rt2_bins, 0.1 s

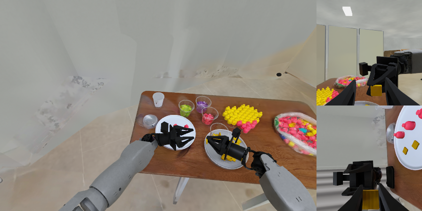R 501 -182 190, 60 78 -18, -6 -18 -98, 20. L 512 -97 219, -8 -89 46, -100 9 0, 39. Base. Camera 157 58 819, 66 -2 -75, -2 -100 0

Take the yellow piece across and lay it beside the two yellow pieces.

0 126 138 129 137 127 132 208 128 128 128 128 128 128 142 128 128 128
